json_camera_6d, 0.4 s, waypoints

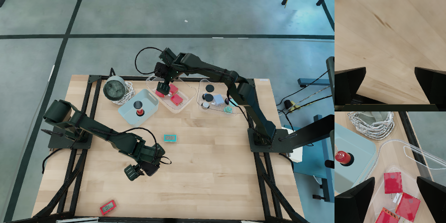R -35 -155 955, -52 22 82, 26 -88 40, 63. L -80 258 838, 26 62 74, 77 -60 23, 79. Camera 935, 1 -41 -91
{"right": {"position": [-0.035, -0.155, 0.955], "rotation": [-0.811, -0.427, -0.400, 0.264, -0.877, 0.401], "gripper": 0.063}, "left": {"position": [-0.080, 0.258, 0.838], "rotation": [-0.589, -0.508, 0.629, 0.766, -0.598, 0.235], "gripper": 0.079}}

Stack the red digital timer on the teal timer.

{"right": {"position": [-0.035, -0.155, 0.955], "rotation": [-0.811, -0.427, -0.400, 0.264, -0.877, 0.401], "gripper": 0.064}, "left": {"position": [-0.185, 0.323, 0.803], "rotation": [-0.030, -0.724, 0.689, 0.999, -0.031, 0.010], "gripper": 0.080}}
